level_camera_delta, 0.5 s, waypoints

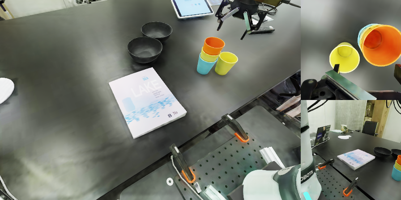R 310 295 527, -1 100 2, -81 -2 59, 88. Camera 483, 2 81 58, 100 -3 0

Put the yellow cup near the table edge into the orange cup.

R544560498498580499501
